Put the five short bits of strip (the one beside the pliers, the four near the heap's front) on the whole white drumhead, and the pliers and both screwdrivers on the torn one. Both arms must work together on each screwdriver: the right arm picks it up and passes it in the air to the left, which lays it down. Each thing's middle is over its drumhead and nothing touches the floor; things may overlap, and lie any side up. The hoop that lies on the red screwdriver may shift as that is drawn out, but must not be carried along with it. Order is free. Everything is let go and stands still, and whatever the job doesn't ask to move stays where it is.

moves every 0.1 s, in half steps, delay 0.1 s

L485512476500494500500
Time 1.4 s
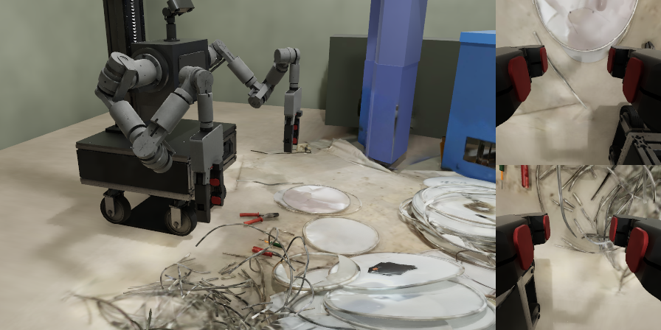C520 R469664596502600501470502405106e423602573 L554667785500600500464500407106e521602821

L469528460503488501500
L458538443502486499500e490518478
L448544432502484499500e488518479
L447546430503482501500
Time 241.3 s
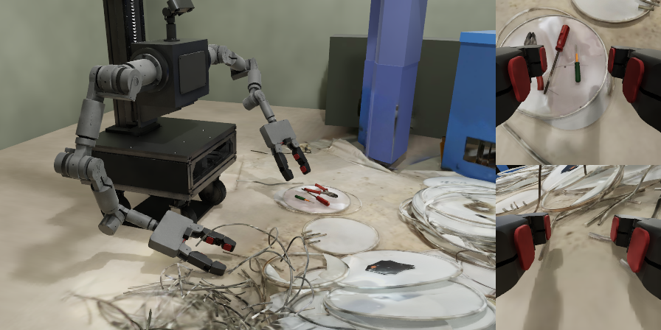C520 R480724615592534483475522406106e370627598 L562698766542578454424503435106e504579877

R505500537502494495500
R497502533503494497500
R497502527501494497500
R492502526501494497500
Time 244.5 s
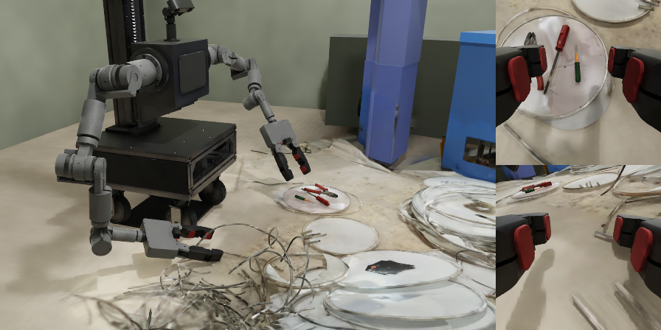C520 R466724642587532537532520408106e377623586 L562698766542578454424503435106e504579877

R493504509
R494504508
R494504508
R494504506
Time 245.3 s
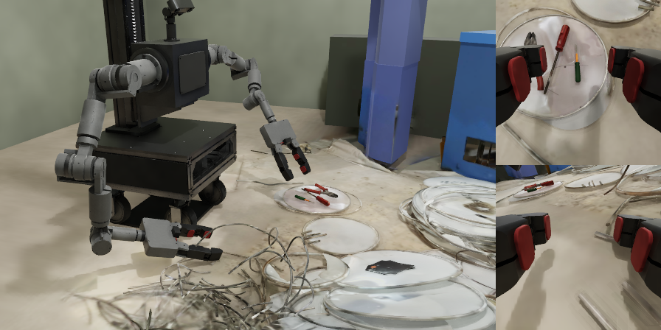C520 R465724644587532538533521408106e377623586 L562698766542578454424503435106e504579877

R494504506503498503500
R494504508
R494504508
R496504506
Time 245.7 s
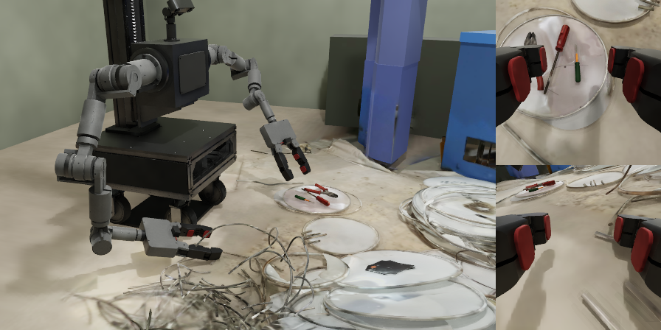C520 R464724645586532539534521408106e377623586 L562698766542578454424503435106e504579877

R495504504
R494504502
R496504501
R497504503
R500500500500500500500
hold
R497502503
hold
R496502501
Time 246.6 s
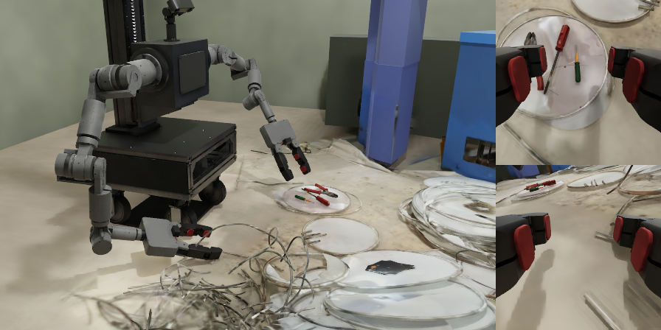C520 R464724645586532539534521408106e377623586 L562698766542578454424503435106e504579877

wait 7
R501494502502500499500
R503486503503500497500
R501492480500500500500
R500500458499498504500
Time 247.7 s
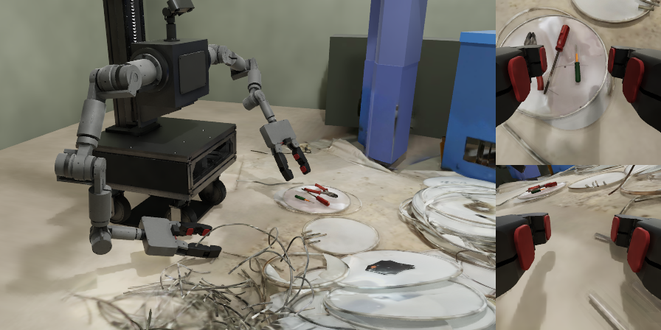C520 R463723645585532541535523409106e377621583 L562698766542578454424503435106e504579877

R498502448498498505500
R499502445498498505500
R499510468
R502518487
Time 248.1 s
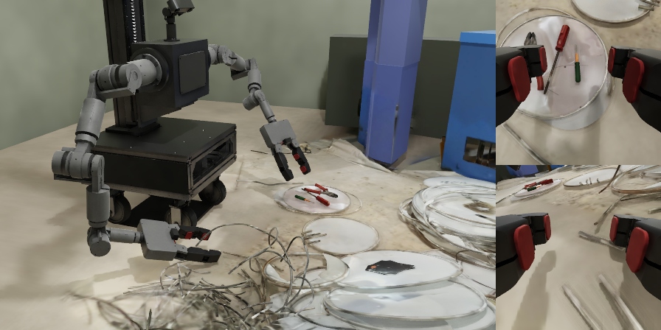C520 R464724634584535540534522409106e377618579 L562698766542578454424503435106e504579877

R487512505497498503500
R475502520498498507500
R470504517499498509500
R471502519499496509500
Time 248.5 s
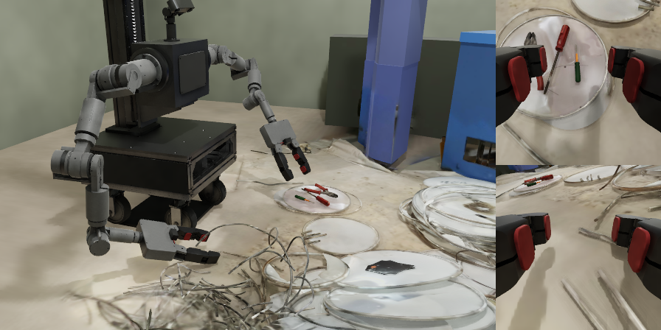C520 R460724638583538542536521409106e376616577 L562698766542578454424503435106e504579877

R471502519499496509500
R470502517498498507500
R484494508
R497486499
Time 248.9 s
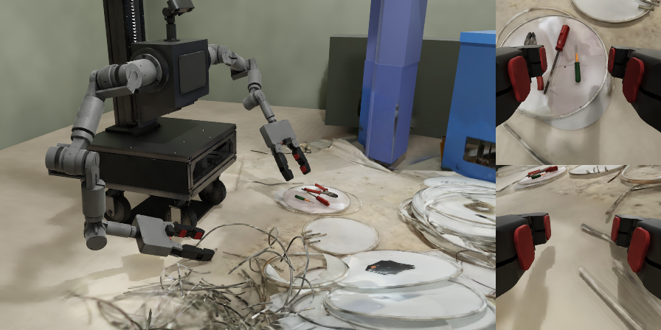C520 R455724642580542543536522410106e375614575 L562698766542578454424503435106e504579877

R520496491495498491500
R539506484488496479500
R544510486489494476500
R543510489491494476500
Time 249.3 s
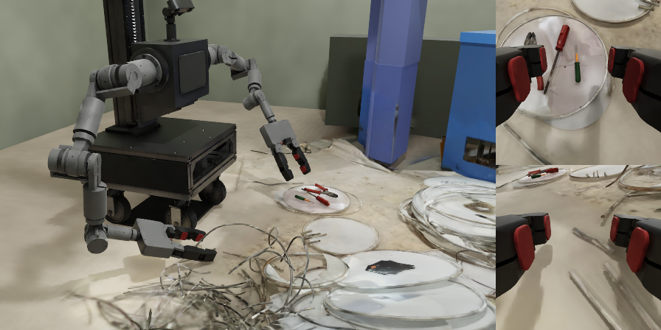C520 R463725637584534542541510410106e377621584 L562698766542578454424503435106e504579877

R538512493490496478500
R533512497491496482500
R518504502497498491500
R507496508
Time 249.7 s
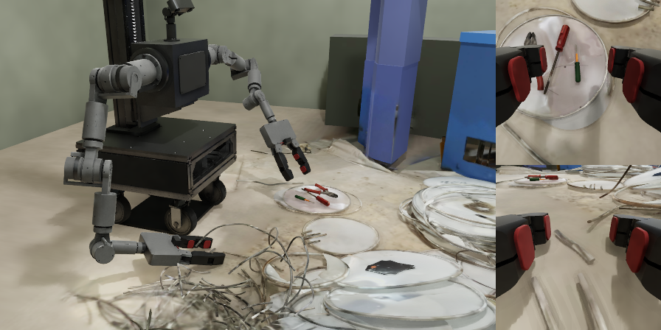C520 R468727636586527542544502410106e379629598 L562698766542578454424503435106e504579877

hold
hold
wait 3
R500502500e496506518
R500504500497502499500e496506518
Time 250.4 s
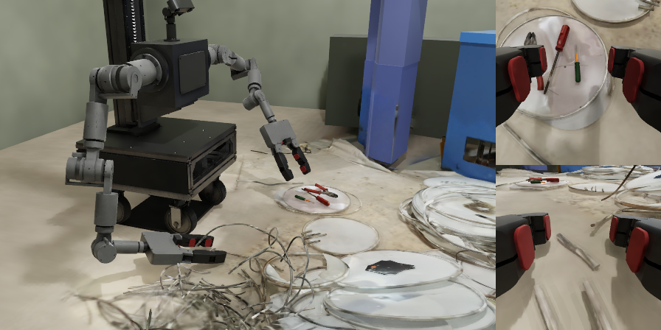C520 R468727636587528542543501410106e378630601 L562698766542578454424503435106e504579877

R498506501
R496508501
R497508499501500502460e503500497
R499508496501500502460e505498490
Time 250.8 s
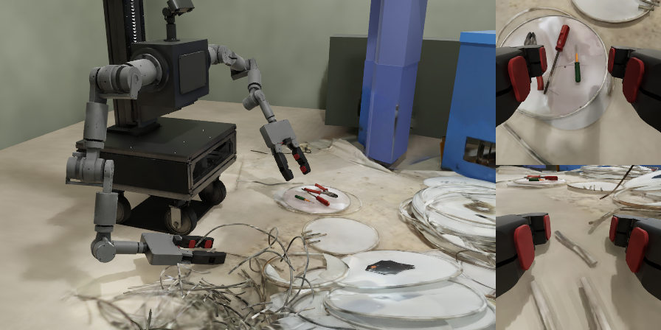C520 R468728636587528541543501410060e378631602 L562698766542578454424503435106e504579877

R502506493499500503460
R504504492500500500460
R501506496498498501493e493504517
R499504504500498500491
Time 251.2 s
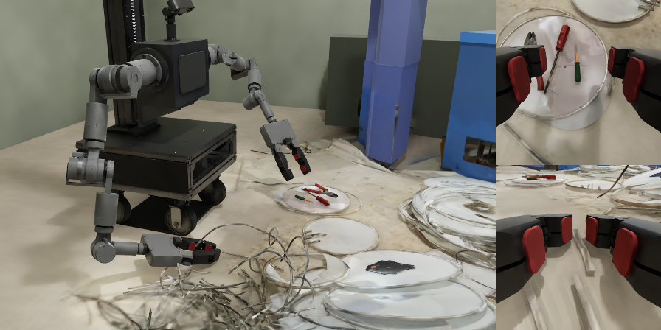C520 R469729634587528541543501410004e379631602 L562698766542578454424503435106e504579877

R499504503
R499504503
R498504505501500502500
R498506505e501496496
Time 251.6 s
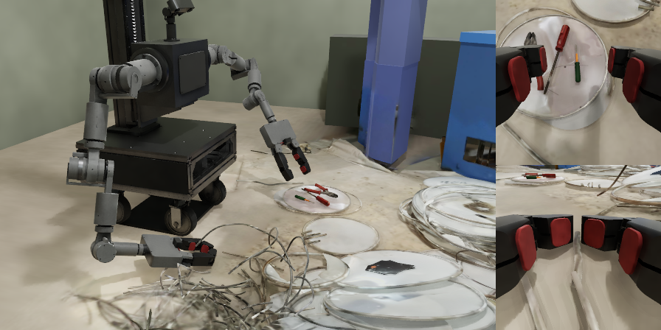C520 R468729634586529541543501410002e378631603 L562698766542578454424503435106e504579877

R497506503e501498496
R499506503
R501504502498498501499
R499504504
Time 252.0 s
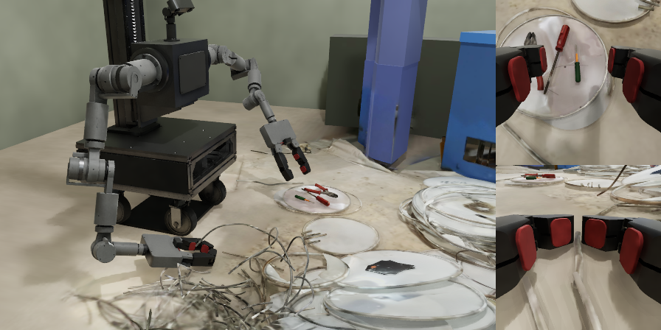C520 R468729634586529541543502410002e378631603 L562698766542578454424503435106e504579877

R499504504
R499504503
R499504503
R501502504
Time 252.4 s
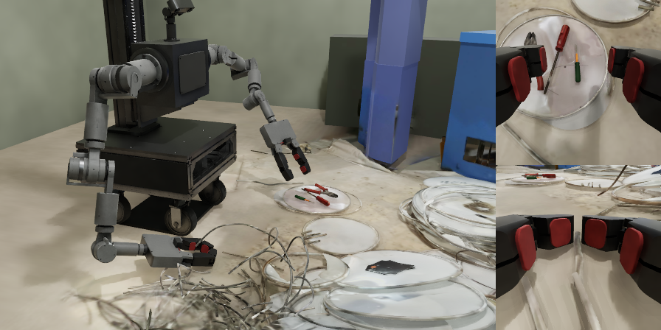C520 R468729634586529541543502410002e379631603 L562698766542578454424503435106e504579877

R501504504
R499504504
R499504503
R499504503
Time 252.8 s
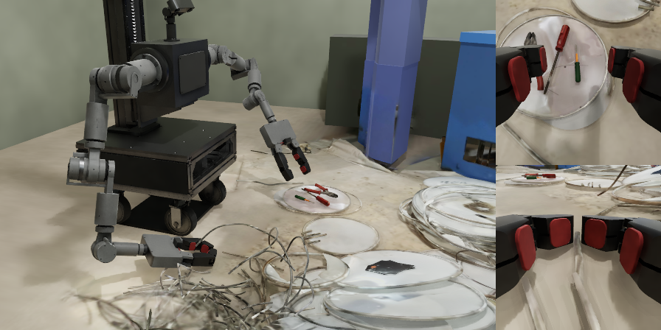C520 R468729634586529541543502410002e379631603 L562698766542578454424503435106e504579877

R499502504
R499502504
R502500506
R505498507
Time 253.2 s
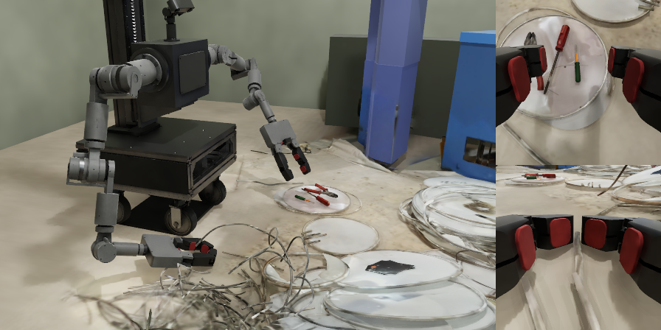C520 R468729634586529541543502410002e379631601 L562698766542578454424503435106e504579877

R510496509
R515496514e527480446
R514494516e517488471
R515490518
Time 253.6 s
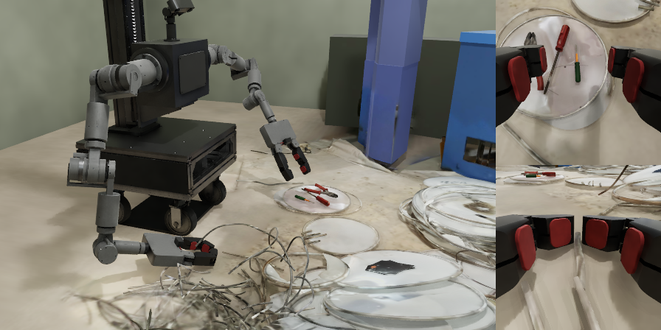C520 R470729635586531541543501410002e382629595 L562698766542578454424503435106e504579877

R509484524502498495499
R508476523504498492499e499508515
R506474530504500492499
R508474529502500493499
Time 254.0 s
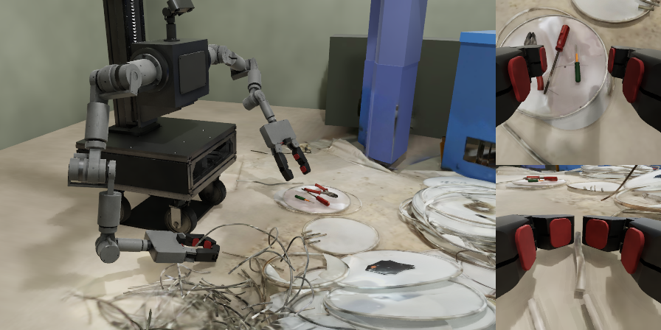C520 R471726640587527542543501410002e383628594 L562698766542578454424503435106e504579877

R507484519
R501494510
R504496505
R504498505
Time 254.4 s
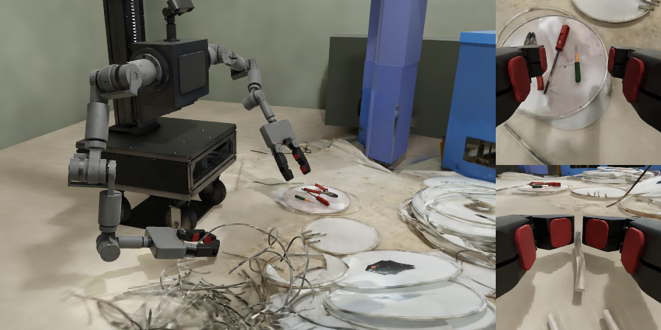C520 R471724643587526542543502410002e383628594 L562698766542578454424503435106e504579877

R504498505
R504496505
R501498504
hold
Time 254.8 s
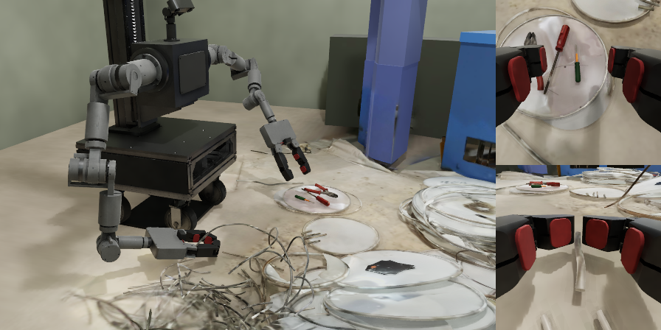C520 R472724642587525542543501410002e383628594 L562698766542578454424503435106e504579877

hold
hold
hold
R529498515501504497499
R558494530503510497499
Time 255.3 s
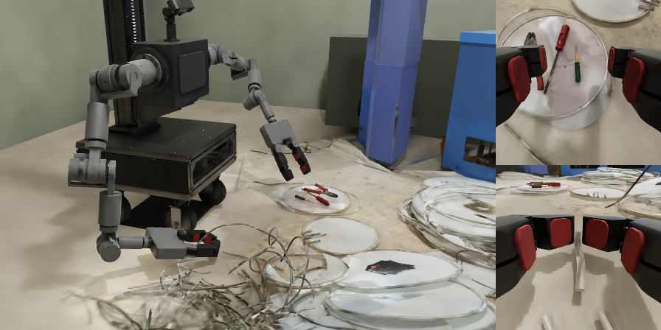C520 R475724645588524541542501409002e385629596 L562698766542578454424503435106e504579877

R577494543503508497499
R588496545501506497499
R593498547
R592498548
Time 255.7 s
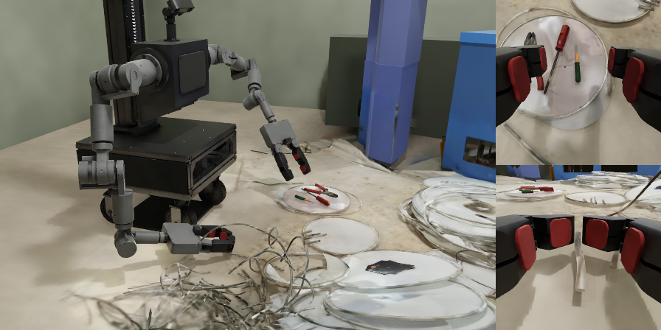C520 R491723653590523537538501408002e391631601 L562698766542578454424503435106e504579877

R592498548
R593498545500498500499
R594496543500496500499
R593496541499496503499
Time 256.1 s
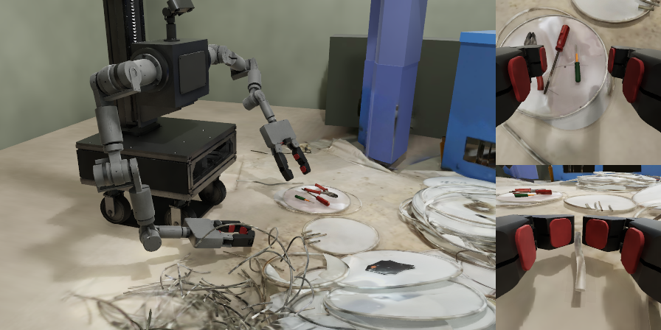C520 R514723663589523538539501408002e404630605 L562698766542578454424503435106e504579877

R595492540496496508499
R598486535495496510499
R600480524493498515499
R601478515490502520499
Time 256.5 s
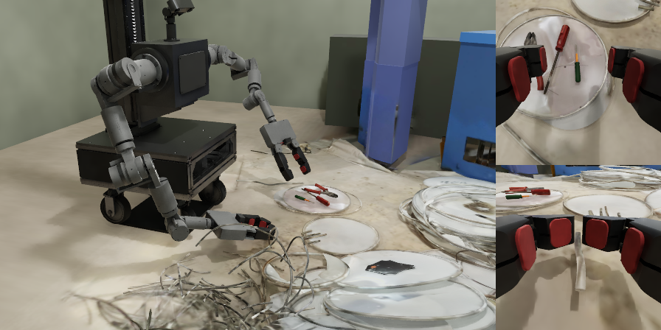C520 R535720671586534539541501409002e417624601 L562698766542578454424503435106e504579877

R601476502490504525499
R600476496489506527499
R598484488490508525499
R591494488494506519499e566464525
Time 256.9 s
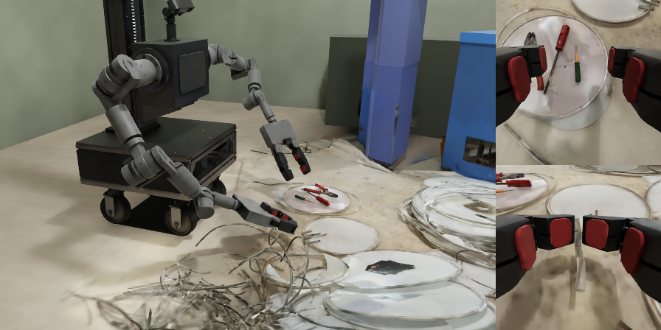C520 R554716669580550532536501407002e428616598 L562698766542578454424503435106e504579877

R591500487495506515499e573464544
R593504481496508512499
R577508489497506510499
R546514503496502508499
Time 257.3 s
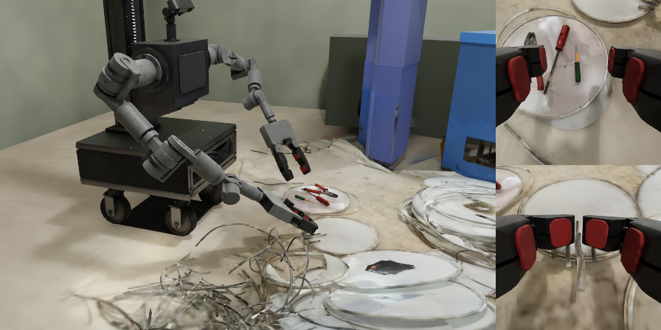C520 R573717664577559525530501405002e441609608 L562698766542578454424503435106e504579877

R532508499
R529514503498496501499e553454583
R529526503496496501499e530484625
R523514505e512498593
